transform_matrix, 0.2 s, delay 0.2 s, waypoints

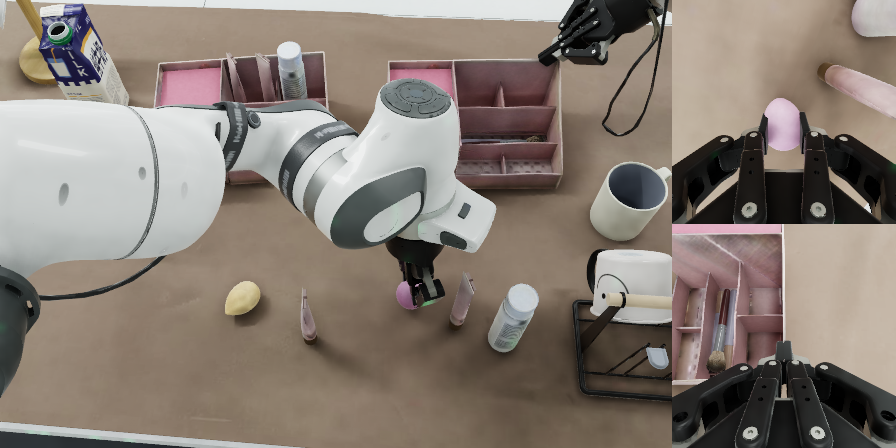R 740 -228 118, -4 64 -77, 100 6 0, 3. L 374 -44 37, -14 -7 -99, -92 -37 16, 30. Camera -5 -3 863, 50 8 -86, 9 -99 -4
right matrix: -0.049 0.998 -0.040 0.740 0.765 0.063 0.641 -0.228 0.642 0.001 -0.767 0.118; gripper: 0.003
left matrix: 0.376 -0.916 -0.143 0.374 -0.927 -0.369 -0.068 -0.044 0.009 0.158 -0.987 0.037; gripper: 0.030

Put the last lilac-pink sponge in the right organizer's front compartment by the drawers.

right matrix: -0.044 0.998 -0.037 0.740 0.766 0.058 0.640 -0.228 0.641 -0.001 -0.767 0.118; gripper: 0.000
left matrix: 0.327 -0.940 -0.098 0.401 -0.944 -0.320 -0.077 -0.055 0.041 0.118 -0.992 0.136; gripper: 0.000
